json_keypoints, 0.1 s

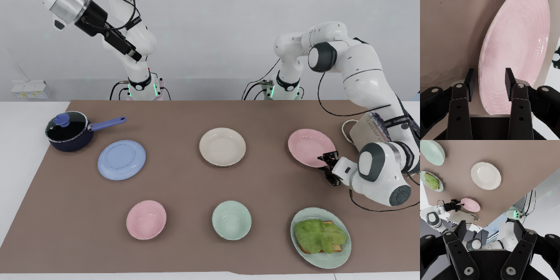R 433 -246 458, -6 63 -78, -88 -41 -26, 78. L 548 431 27, -71 -18 -68, -66 -18 73, 40. Camera 1054 -38 886, -59 1 -81, 1 100 1
{"right": {"points": [441.1, -320.7, 550.9, 476.4, -225.4, 470.3, 390.2, -265.6, 445.1]}, "left": {"points": [633.1, 452.1, 109.0, 528.2, 425.5, 49.0, 568.0, 436.1, 5.0]}}

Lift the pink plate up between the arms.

{"right": {"points": [441.1, -320.6, 551.1, 476.3, -225.5, 470.3, 390.4, -265.5, 445.2]}, "left": {"points": [618.9, 449.7, 110.9, 514.7, 423.2, 49.7, 554.8, 433.4, 6.3]}}
